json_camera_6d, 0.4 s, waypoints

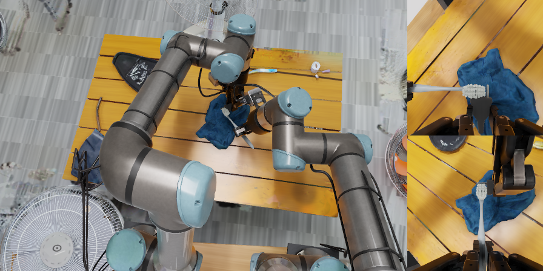R 122 -13 1094, -30 21 93, 87 -34 36, 11. L 95 -103 1161, -2 61 79, -49 -69 53, 26. Camera 1207, -7 -28 -96
{"right": {"position": [0.122, -0.013, 1.094], "rotation": [-0.395, -0.915, 0.081, 0.868, -0.343, 0.358], "gripper": 0.011}, "left": {"position": [0.095, -0.103, 1.161], "rotation": [-0.870, 0.378, -0.315, -0.492, -0.694, 0.525], "gripper": 0.026}}

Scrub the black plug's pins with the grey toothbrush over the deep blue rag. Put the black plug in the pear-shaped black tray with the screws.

{"right": {"position": [0.111, -0.028, 1.105], "rotation": [-0.395, -0.915, 0.079, 0.868, -0.344, 0.358], "gripper": 0.000}, "left": {"position": [0.095, -0.103, 1.161], "rotation": [-0.871, 0.378, -0.314, -0.491, -0.694, 0.526], "gripper": 0.000}}
